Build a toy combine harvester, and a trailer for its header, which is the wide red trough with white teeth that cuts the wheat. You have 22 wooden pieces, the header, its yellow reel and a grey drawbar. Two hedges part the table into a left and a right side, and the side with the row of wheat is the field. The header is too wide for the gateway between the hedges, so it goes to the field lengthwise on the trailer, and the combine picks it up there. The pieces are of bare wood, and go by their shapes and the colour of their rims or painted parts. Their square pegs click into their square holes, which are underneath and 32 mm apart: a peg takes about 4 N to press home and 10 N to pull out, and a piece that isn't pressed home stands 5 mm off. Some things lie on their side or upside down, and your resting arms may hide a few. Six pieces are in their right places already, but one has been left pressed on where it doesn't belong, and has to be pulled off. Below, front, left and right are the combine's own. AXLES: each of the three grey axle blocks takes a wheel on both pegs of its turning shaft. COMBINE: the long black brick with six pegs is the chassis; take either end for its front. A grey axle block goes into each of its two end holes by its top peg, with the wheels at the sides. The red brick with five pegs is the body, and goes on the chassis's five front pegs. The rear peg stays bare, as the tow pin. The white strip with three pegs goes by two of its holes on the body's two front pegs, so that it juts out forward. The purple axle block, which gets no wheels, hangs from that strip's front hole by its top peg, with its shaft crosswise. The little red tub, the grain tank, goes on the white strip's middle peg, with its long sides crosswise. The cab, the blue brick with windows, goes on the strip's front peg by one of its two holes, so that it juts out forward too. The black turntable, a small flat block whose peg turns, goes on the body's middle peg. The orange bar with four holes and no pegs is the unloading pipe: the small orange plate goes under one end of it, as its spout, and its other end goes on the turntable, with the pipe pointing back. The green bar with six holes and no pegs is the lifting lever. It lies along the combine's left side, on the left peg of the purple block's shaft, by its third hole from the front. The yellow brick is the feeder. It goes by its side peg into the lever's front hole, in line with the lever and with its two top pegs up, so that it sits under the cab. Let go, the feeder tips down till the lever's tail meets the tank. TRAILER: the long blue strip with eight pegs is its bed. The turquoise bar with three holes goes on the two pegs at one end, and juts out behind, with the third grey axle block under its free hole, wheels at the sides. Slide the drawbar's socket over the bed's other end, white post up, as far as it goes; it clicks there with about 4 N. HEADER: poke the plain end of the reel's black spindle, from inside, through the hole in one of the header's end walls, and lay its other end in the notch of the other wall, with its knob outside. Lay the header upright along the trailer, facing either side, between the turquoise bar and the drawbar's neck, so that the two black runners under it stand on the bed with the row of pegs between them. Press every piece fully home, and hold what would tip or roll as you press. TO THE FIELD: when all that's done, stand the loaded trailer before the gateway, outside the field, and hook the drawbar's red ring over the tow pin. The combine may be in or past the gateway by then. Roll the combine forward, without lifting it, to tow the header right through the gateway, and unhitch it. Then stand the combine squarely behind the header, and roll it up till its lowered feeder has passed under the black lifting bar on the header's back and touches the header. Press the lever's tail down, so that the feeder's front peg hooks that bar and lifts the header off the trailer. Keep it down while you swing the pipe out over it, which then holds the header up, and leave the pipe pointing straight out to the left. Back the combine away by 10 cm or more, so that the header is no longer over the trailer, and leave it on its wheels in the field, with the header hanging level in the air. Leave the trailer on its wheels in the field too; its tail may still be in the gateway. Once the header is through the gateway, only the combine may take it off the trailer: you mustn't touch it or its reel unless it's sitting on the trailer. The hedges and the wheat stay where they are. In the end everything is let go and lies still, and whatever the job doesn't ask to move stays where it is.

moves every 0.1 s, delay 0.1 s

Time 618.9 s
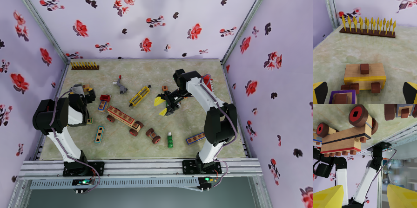C561 R503682345425557468544507410048 L390714394477526594597500524084

L498499497
L499500498
L499502498
L499502498
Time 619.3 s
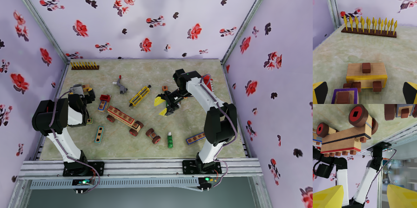C561 R503682345425557468544507410048 L390714393475527593597501525084

L500502498
L500502498
L499501498
L500501499
hold
L502501498499498499505
L504501498499496500505
L503504500499496500500
L500506503499497499500
L496508504499497499500
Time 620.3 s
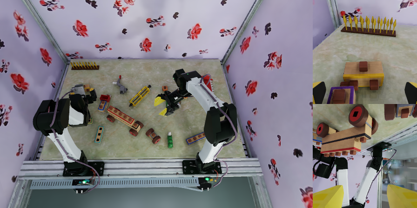C561 R503682345425557468544507410048 L391714393474527593596502526089

L496510506
L496512509
L496513511
L496510510
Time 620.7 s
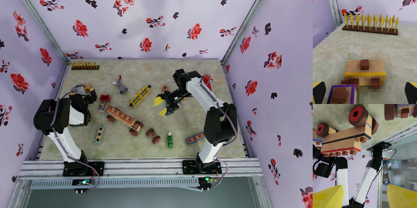C561 R503682345425557468544507410048 L391715393473528592596503528089

L497506508
L497503507
L497502507
L497502507
L497502507
L497502507
L497502507
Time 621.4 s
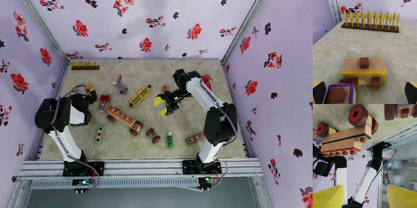C561 R503682345425557468544507410048 L391717394473529592596503528089

L497502505
L498501503
hold
hold
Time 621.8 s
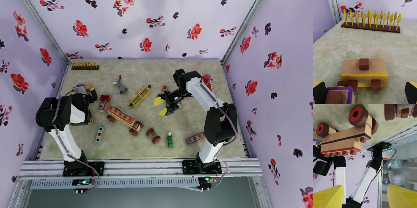C561 R503682345425557468544507410048 L391717395473529592596502528089

hold
hold
hold
hold
hold
